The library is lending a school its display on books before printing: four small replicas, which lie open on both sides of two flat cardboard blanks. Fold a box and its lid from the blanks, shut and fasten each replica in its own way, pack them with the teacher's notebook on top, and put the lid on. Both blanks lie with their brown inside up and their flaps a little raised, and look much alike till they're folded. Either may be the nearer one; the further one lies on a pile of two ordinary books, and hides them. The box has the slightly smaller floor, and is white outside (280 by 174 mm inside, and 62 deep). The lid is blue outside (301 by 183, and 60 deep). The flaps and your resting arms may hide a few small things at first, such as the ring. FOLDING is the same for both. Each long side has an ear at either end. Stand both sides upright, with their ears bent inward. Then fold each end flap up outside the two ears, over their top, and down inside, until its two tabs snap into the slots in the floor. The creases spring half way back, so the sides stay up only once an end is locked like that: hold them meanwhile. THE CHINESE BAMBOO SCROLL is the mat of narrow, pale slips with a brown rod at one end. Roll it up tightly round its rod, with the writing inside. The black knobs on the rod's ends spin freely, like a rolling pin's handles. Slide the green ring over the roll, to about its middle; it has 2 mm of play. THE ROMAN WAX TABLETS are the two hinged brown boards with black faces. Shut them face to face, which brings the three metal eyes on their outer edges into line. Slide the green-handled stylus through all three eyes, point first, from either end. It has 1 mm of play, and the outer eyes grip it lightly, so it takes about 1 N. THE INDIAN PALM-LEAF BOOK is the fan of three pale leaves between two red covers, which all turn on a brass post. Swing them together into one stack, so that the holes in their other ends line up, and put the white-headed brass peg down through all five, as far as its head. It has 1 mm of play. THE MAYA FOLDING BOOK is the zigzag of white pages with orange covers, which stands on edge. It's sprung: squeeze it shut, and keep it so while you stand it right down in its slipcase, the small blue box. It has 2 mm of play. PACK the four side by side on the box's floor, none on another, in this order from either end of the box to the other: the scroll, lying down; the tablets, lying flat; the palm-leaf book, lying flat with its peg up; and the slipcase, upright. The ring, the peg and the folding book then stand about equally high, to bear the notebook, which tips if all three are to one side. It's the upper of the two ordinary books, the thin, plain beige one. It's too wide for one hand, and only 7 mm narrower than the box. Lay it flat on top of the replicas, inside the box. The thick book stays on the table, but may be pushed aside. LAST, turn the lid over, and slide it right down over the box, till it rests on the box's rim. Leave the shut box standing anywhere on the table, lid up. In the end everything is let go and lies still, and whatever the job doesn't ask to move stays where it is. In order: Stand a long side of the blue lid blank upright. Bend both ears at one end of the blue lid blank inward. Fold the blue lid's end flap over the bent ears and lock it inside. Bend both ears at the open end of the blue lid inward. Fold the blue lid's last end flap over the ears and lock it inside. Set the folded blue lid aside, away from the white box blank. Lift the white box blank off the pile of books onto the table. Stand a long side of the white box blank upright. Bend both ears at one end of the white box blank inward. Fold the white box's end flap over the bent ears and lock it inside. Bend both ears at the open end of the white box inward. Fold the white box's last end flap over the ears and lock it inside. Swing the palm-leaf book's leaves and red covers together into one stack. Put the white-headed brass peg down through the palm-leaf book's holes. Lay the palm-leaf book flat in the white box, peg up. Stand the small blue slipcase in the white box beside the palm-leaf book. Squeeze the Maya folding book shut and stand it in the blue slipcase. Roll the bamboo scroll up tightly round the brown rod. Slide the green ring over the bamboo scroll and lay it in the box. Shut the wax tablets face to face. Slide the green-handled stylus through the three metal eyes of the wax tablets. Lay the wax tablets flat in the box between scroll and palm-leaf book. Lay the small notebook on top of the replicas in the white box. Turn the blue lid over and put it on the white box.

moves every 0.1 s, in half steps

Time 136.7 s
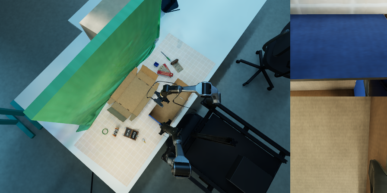C578 R532795305489598483421502562003 L533796254463589528438499421009

R516514477496500491499 L504502509502504499492
R516514477494500490499 L504502509502504499492
R516514477494500490499 L502500507
R516514477496500491499 L502500507
R516514477496500491499 L502502507
R516514477494500490499 L502502507
R516514477494500490499 L502500507
R516514477496500491499 L502500507
R516514477496500491499 L502502507
R516514477494500490499 L502502507
R516514477494500490499 L502500507
R516514477496500491499 L502500507
R516514477496500491499 L502502507
R516514477494500490499 L502502507
R516514477494500490499 L502500507
R507508489496500491525 L502500507
R498502501496500491525 L502500507
R496496501496502493517 L502502507
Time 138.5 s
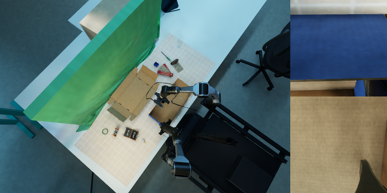C578 R535801305498598482421510561025 L533796254463589528438499422009

R481462504497502505500 L502500507
R479424501498502516500 L503500505
R481398502500502525500 L503500505
R485378505500506527500 L498500483500500498492
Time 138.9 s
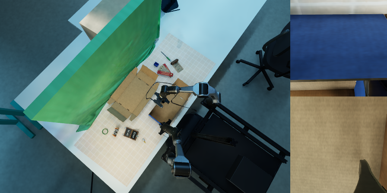C578 R535798304496598481421508560026 L533796254464589529438500422009

R491370510501512529500 L492498463
R500390518499526522500 L487498443500496500492
R506412526498540516500 L485496435
R509430533498550510500 L487496452
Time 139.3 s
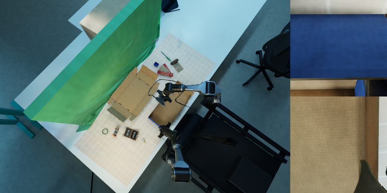C578 R537788306490598482428505569026 L532796248464589530438501422009

R508438537498554508500 L491498471
R507444541500556508500 L495496486498498500522
R508446543500554510500 L498496491500496500522
R508448545500554510500 L499486494508486494517
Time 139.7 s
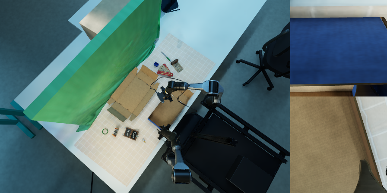C578 R541786311489598484449508586026 L531797245464589528438500421028

R508448545502554511500 L502472500519474488500
R506448545502554511494 L501466504527464484500
R506448545502554511494 L501464504529460482500
R508448545502554511493 L501464504527458482500
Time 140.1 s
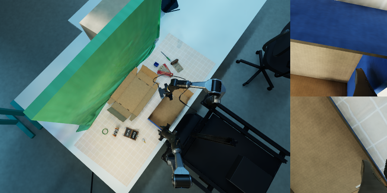C578 R544786316488598487475509596020 L531793246466588534452515413029

R508450545501554513500 L501462504527458480500
R508450545501554513494 L502462507527458480500
R508450545501554513500 L502460509530460478500
R508450545501554513495 L503458515530460476500
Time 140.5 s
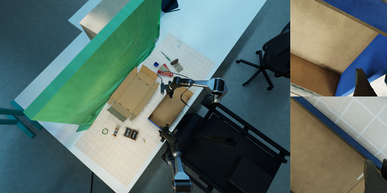C578 R548785321487599490498510599014 L532790245468587537471528409029

R508450545503554513500 L504456519530460476500
R508450545503554515500 L506456526529460474500
R507450547503554515500 L507456530527458474500
R509450547503554515495 L510462535523458473500
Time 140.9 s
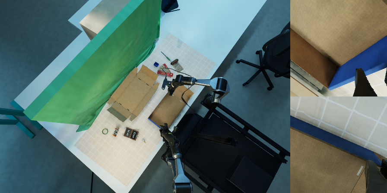C578 R552784327485599494529510595010 L533785248470586542498543410030

R509450547503554515495 L511466540522458470500
R510452546503554515493 L511476542515458471500
R510452546503554515500 L513484542511458470500
R502452535503538515500 L511488542509456469493
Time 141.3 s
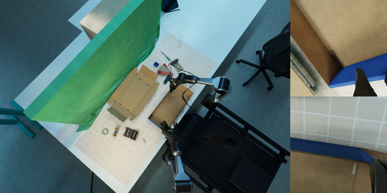C578 R555784332484599497551511585000 L534783253473587542520548414030

R494454525505522515500 L511492542509456469493
R488454516506510516500 L511490542509454469491
R487456513506506516500 L513490542509456469495
R487454513507504514500 L513490542509456469493
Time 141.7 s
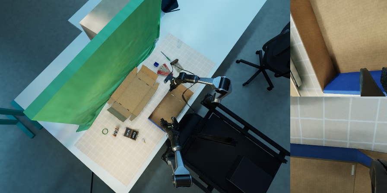C578 R556784333484599498557511581000 L536783258477589539547545424019

R487454511507504514500 L513492542509456471495
R489462512505504512500 L513494542507454471493
R489472510504504509500 L511494542507454471495
R492484506502502507500 L511498542505454470500
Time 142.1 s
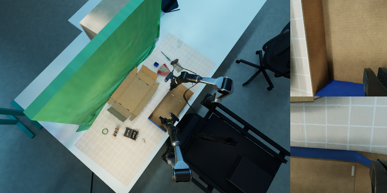C578 R555779334479598500558512581000 L537784264482591536569538439010

R495492503 L511502540505456470500
L511510533503456472500
L509514529500454473500
L507518524498454475490
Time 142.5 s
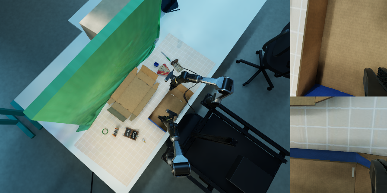C578 R554778335477597501558513580000 L539788268487594531588525460005

L506518520498454475490
L505520515498454475500
L505520512495452476500
L504520511495452476500
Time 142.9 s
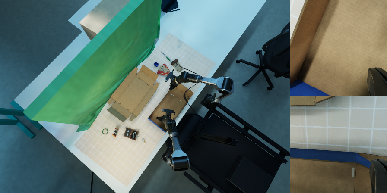C578 R554778335477597501558513580000 L539793269491597524598513482000

L504518511495452478500
L504520511495454478500
L504520511495454478500
L503522513497468485500
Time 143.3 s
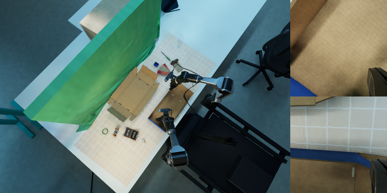C578 R554778335477597501558513580000 L539798269496598518600504503000

L503522513502480492500
L503520515505492497500
L502510517507496498500
L502510511
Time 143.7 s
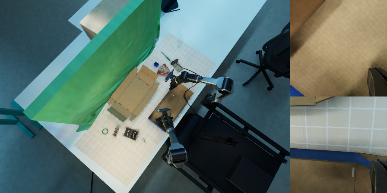C578 R554778335477597501558513580000 L539802269497599517599501512000

L502510509
L502512509
L502514509
L502518509
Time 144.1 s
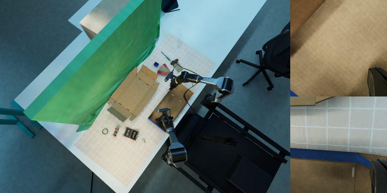C578 R554778335477597501558513580000 L539803270497598518599500512000

L504520507
L503520503
L504518501
L504518499
